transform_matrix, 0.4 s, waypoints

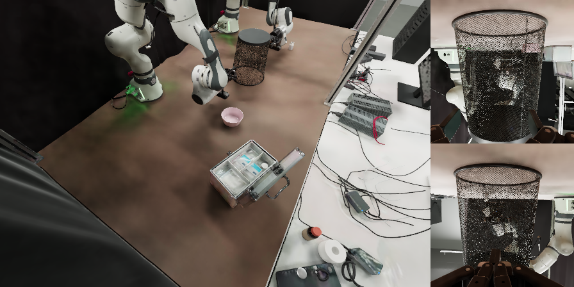R 411 -208 149, 7 100 -3, -100 7 -2, 0. L 450 166 151, -14 -99 -4, 99 -14 2, 88. Camera 824 -1099 768, -30 49 -82, 85 53 1
right matrix: 0.022 -0.997 0.067 0.411 -0.036 0.066 0.997 -0.208 -0.999 -0.024 -0.035 0.149; gripper: 0.000
left matrix: 0.029 0.990 -0.137 0.450 0.034 -0.138 -0.990 0.166 -0.999 0.024 -0.038 0.151; gripper: 0.088

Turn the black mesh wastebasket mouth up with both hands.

right matrix: -0.006 -0.994 0.107 0.412 -0.003 0.107 0.994 -0.196 -1.000 0.006 -0.003 0.143
left matrix: -0.002 0.994 -0.106 0.450 -0.004 -0.106 -0.994 0.154 -1.000 -0.002 0.004 0.143
